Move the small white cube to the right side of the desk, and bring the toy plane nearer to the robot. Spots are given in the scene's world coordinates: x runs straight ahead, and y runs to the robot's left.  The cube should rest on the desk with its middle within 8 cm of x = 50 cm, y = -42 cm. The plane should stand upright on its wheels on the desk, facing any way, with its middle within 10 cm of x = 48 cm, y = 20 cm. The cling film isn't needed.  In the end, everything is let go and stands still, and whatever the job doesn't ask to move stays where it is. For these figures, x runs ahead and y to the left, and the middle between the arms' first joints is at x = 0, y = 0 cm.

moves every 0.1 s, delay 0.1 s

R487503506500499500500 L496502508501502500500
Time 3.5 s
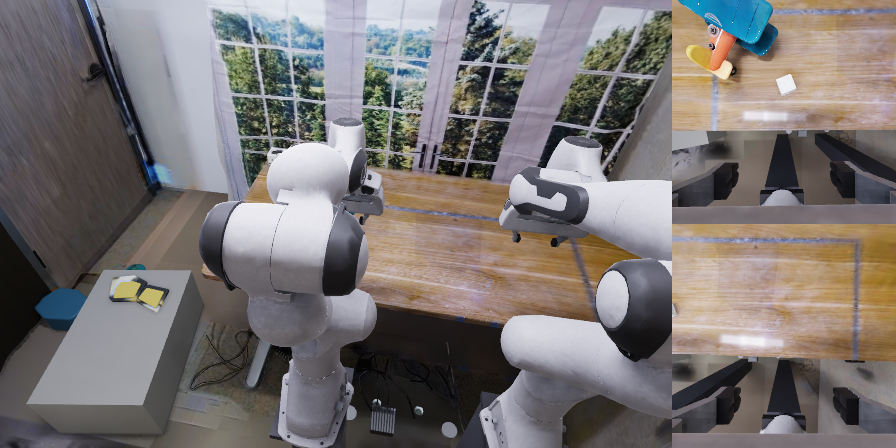C542 R629678431499600500599501484079e609592318 L509680453500600498598499480079e486591342

R473507512500498500500 L491503516501503499500
R460510517500497500500 L487505523501505499500
R464511515 L487506521500505500500
R462514517498498501500 L485509525500505501500
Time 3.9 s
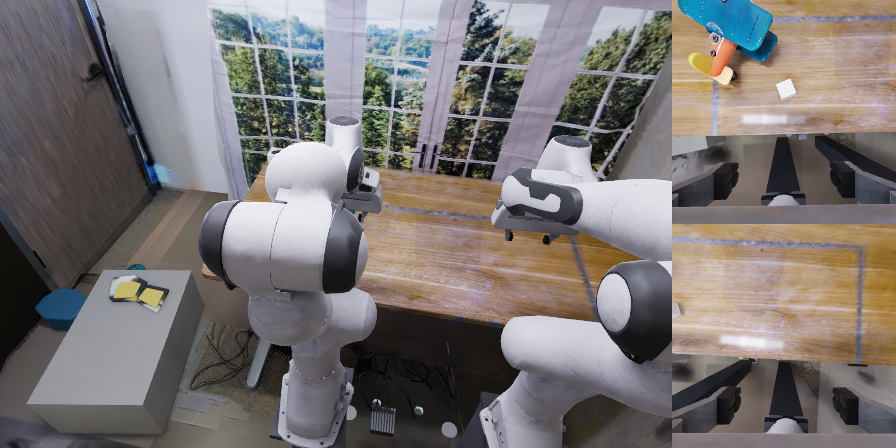C542 R623678433501600501599500486078e609592319 L508679456502600501597498478079e486591344

R461516519498498502500 L484511528500506501500
R457517522498498502500 L482511531500507501500
R464514519498499502500 L484510525499505502500
R463515520498499502500 L484511526499505502500
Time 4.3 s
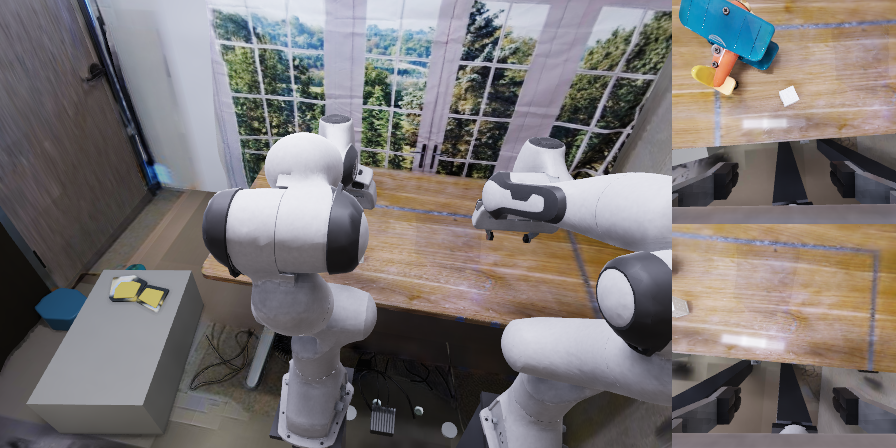C542 R613681437501600502599499490078e610590323 L505680462504600502596497474079e486589349

R461515521498498502500 L484511528500506502500
R455517523498498502500 L482511531500507501500
R463515519497499502500 L484510525500506502500
R461516519497499502500 L483511526499506502500
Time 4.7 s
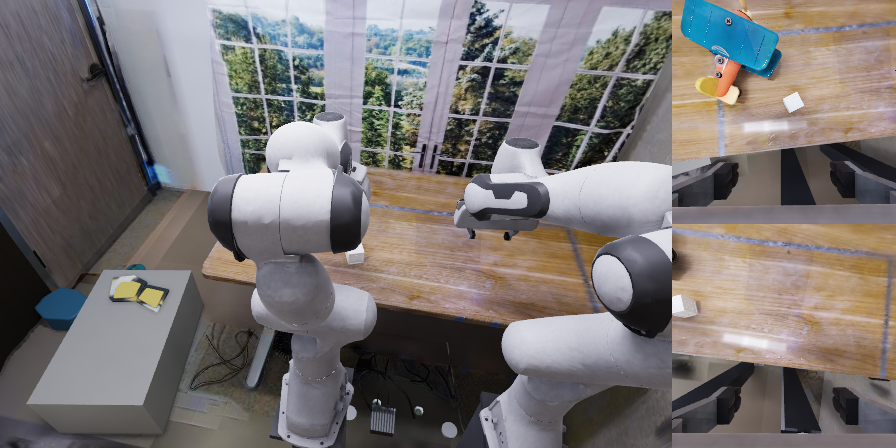C542 R603684442501600502600499493078e610588330 L502682469504600504595497469079e487587356

R460517520498498503500 L483511527500506502500
R455518522498498503500 L482512530500507501500
R463516518498499502500 L484511525500506502500
R461517518497499502500 L484512526500506502500
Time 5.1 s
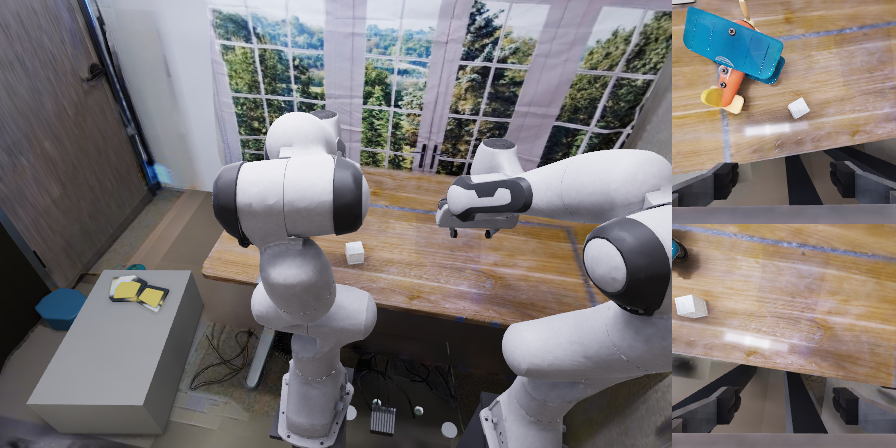C542 R593687447501600502600499496078e610586339 L498683475505600505594497465079e487586362

R459518520497499502500 L484512527500506501500
R455520521498498502500 L482513530500507501500
R463517518498499502500 L485512525500505501500
R462519518498498501500 L486513526500505501500
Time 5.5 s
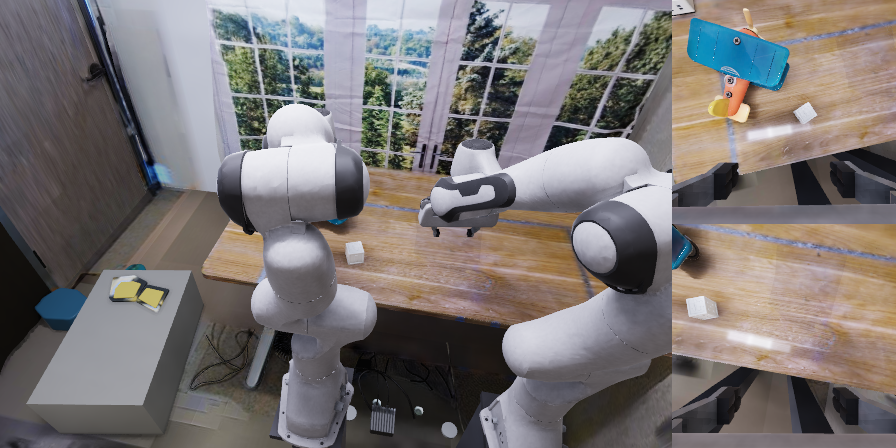C542 R582691451500600502600500499078e609586347 L494685481505600506592498460079e487585369

R462520519498498501500 L486513527500506500500
R458521521498497500500 L485514529500507500500
R466519518 L488512525500505499500
R465521519498498499500 L489513526500505499500
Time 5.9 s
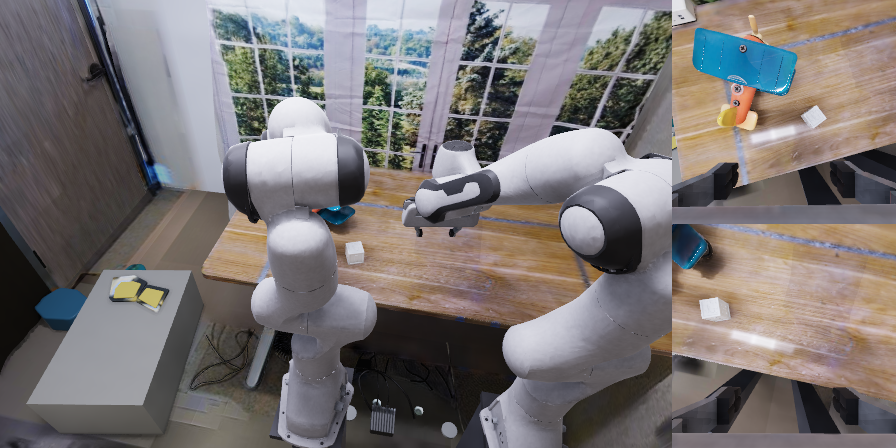C542 R571694455499600501600501501078e607586357 L490687487504600507590500456079e488585376

R464522521499497499500 L489514527500505498500
R459524523499497499500 L488515530501506498500
R466520518 L490514525500504498500
R465522519499498499500 L489515526500504498500
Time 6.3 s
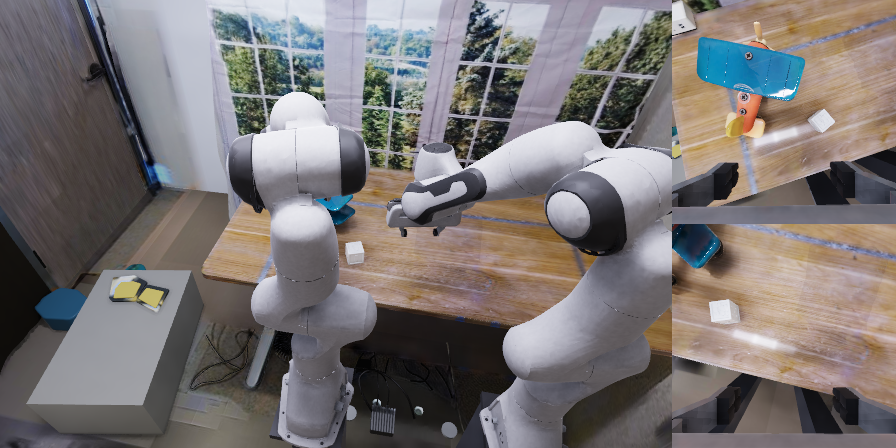C542 R562699460499600501600501504078e606587367 L486689494505600509587500451079e488586382

R463523520499497499500 L489515527500505498500
R459525522499497499500 L487516530501506497500
R466522518 L489514525501504498500
R465524519499497500500 L488516526501504498500
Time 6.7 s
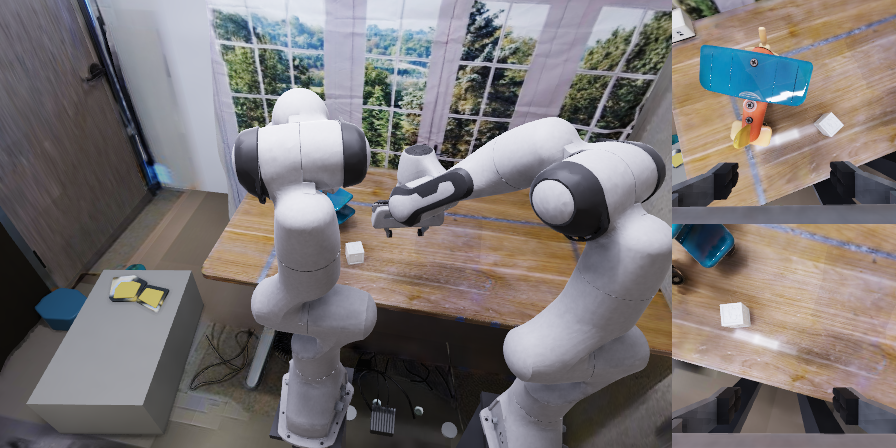C542 R552703464499600500600501507078e604590376 L483691500506599510585500447079e489587389

R464526520500497500500 L488516527501505498500
R460528521500497499500 L486517529501506498500
R467524517 L488515524501504498500
R466526518499497499500 L487517525501504498500
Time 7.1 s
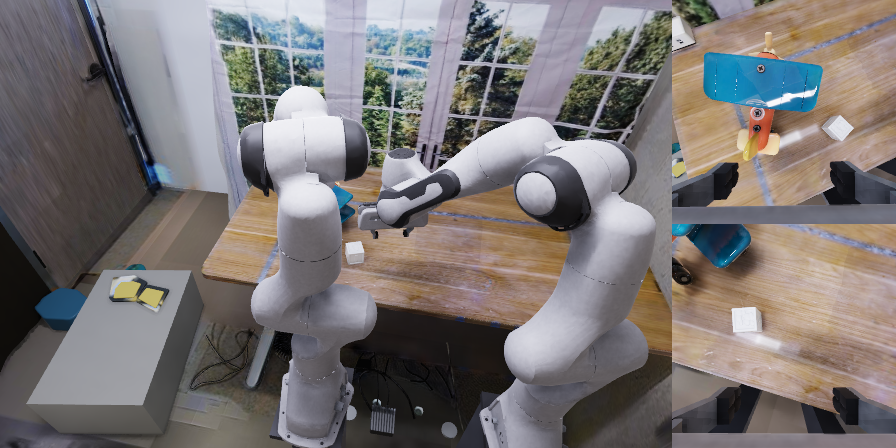C542 R542708468499600500599501510078e601595386 L480693506508599511582500443079e490588396

R465528520499497499500 L487518527501505498500
R464529521500497499500 L487518528501505498500
R470526518 L488517525501504499500
R473526516500498499500 L490517523501504499500
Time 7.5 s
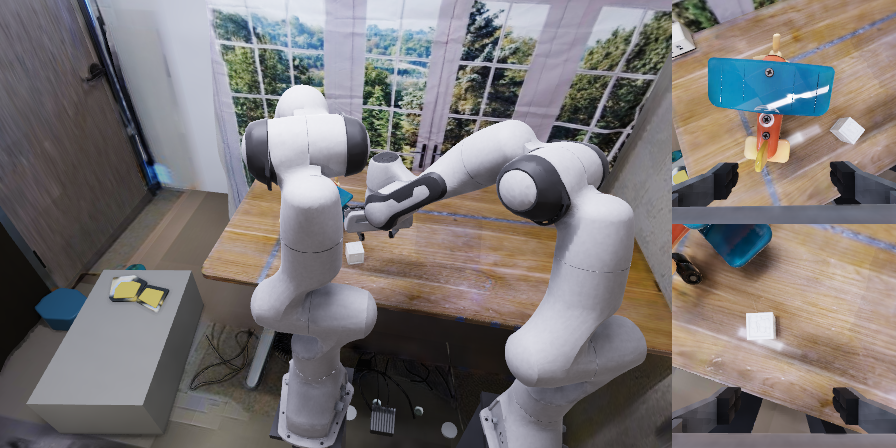C542 R533714472498600500599502514078e597600394 L477696511509599512580500440079e490591402

R478523515 L492516520501504499500
R480521514500498498500 L493514518501503498500
R483519512 L494513516501503498500
R485517510 L495512514501502498500
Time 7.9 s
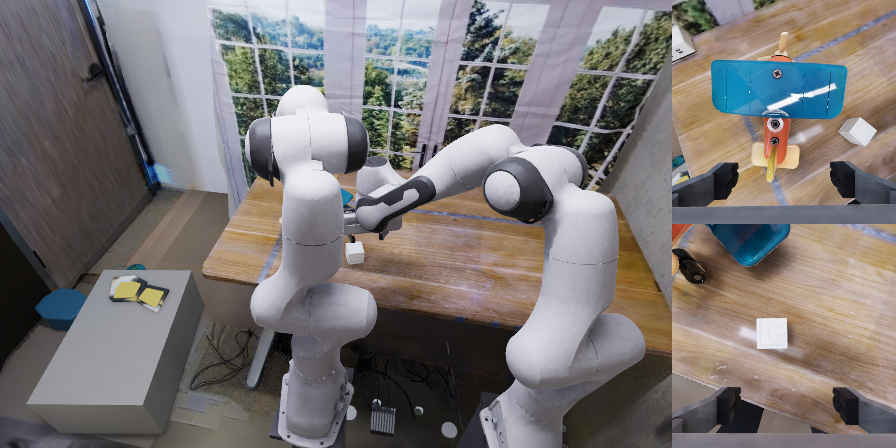C542 R526719475498600500599502516078e594606400 L474699516509599512578500437079e490593407

R488515509 L496511513
R489513508 L497511512500502498500
R491512507 L497510512
R491512507500499497500 L497510511
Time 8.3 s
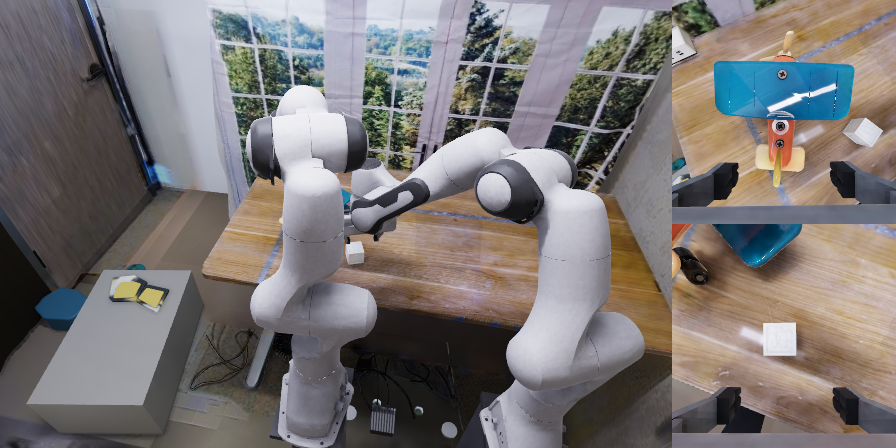C542 R523722477498600500599502517078e592609403 L473700518510599513577501436079e490594410

R491512507 L498510511500502498500
R493511506 L499510509
R496509505 L500509507
R498508503 L501508506
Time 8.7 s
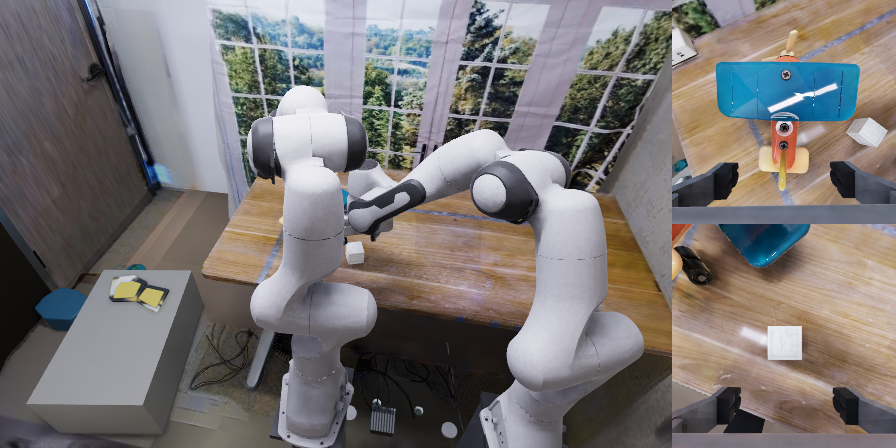C542 R521723478498600500598502517078e591610404 L472701519509599513576501436079e490595411

R499507503 L501507505
R499506502 L501507505
R499506502 L501507505
R498506502 L500507504
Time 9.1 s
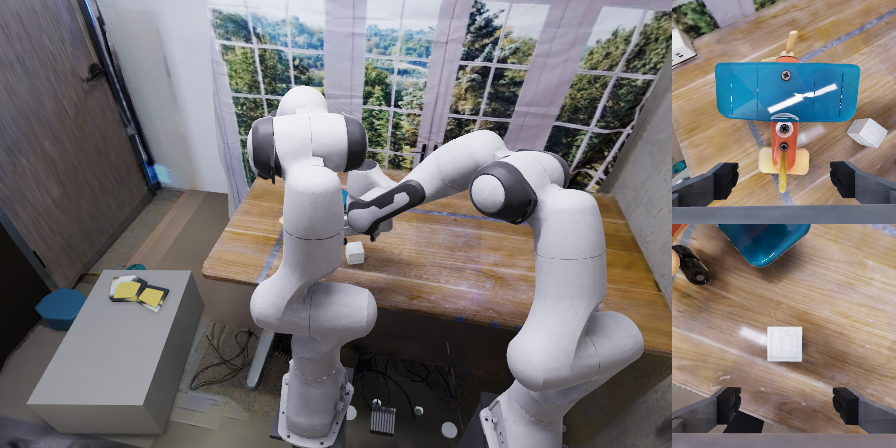C542 R521724478499600500598501518078e590611404 L472701520510599513576501435079e490595412

R498504502 L500505503
R499503501 L500502502
hold
hold
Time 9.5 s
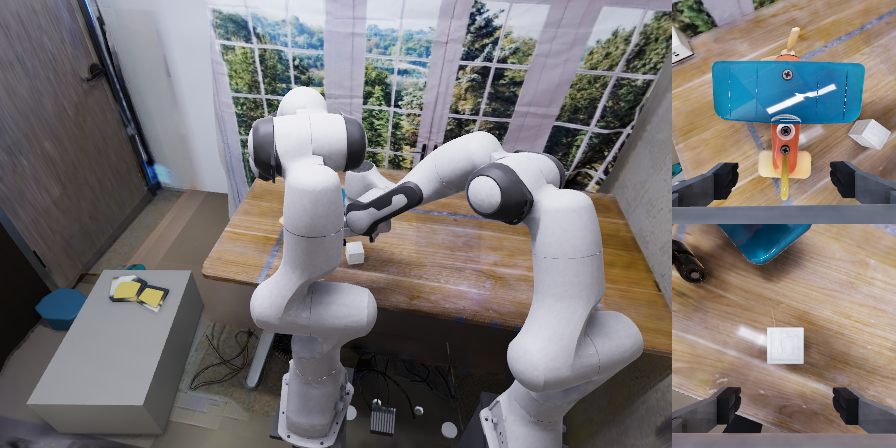C542 R520726479500600499598500517078e589612405 L472703521511599513576500435079e490596414

R501498500 L500498499
R501498500 L500499498
R501498499 L500499498
L500499498
L500499498
L500499498
L500499498
L500499498
R498507511 L500499498
R495515523 L500499498
R494518528 L500499499
R492533525 L501499499
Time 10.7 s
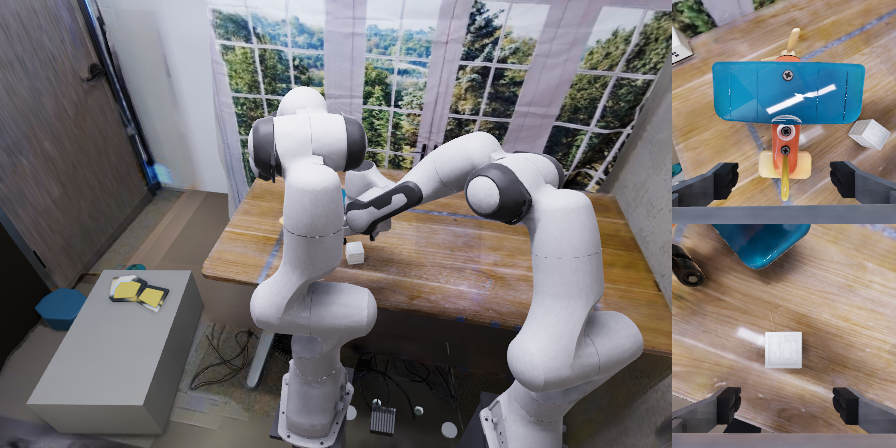C542 R521726481501600500599499517078e589614407 L472703521511599512576499435079e490596414

R492545519 L501499499
R492548513 L501499499
R492549510 L501499499
R492547509 L501499499
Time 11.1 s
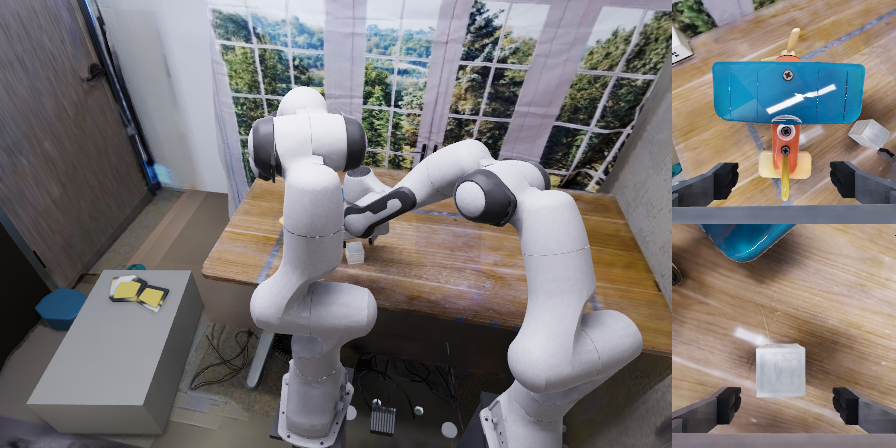C542 R520736485502600499599498516078e587621412 L472703521511599512576499435079e490596414

R493534508 L501499499
R494522507 L500499499
R494513507
R495506506
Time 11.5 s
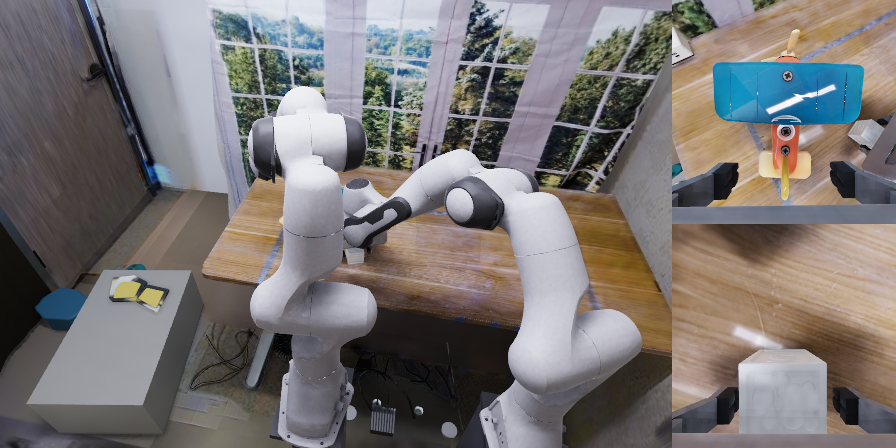C542 R520746486502600498599499517078e585628415 L472703521512599513576499435079e490596414

R495504506
R496504505
R496505504
R496505504
R496505504
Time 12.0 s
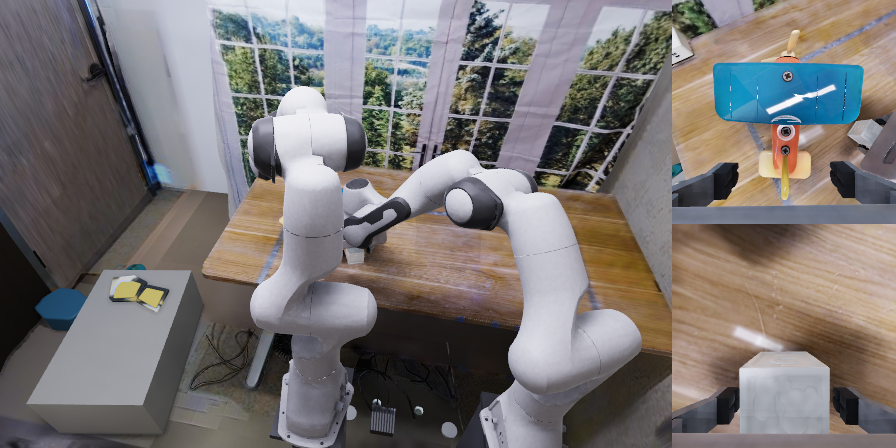C542 R519746486501600498599499517078e584628415 L472703521512599513576499435079e490596414

R497505504501500502493
R498505503501500501493
R499503502500500501486
R499501501500500500486
